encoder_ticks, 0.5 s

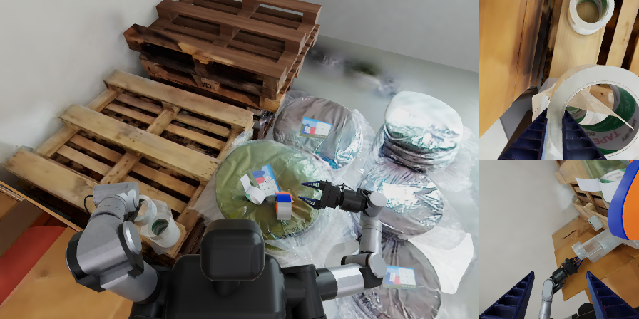R joints -21 -63 -2 -61 -147 92 -57, 391 -305 242, 36 93 -11, -58 13 -81, 61. L joints -5 177 -25 -124 -16 -43 -153, 268 385 262, 7 24 -97, 97 -26 0, 17. Camera -84 -50 1247, 54 1 -84, -1 -100 -2
1806,1331,2030,1355,379,3091,1400,61,1996,4062,1766,632,1869,1560,309,17

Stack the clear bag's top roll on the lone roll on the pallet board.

1806,1331,2030,1355,379,3091,1400,62,2420,4036,1732,1027,2138,1477,290,0
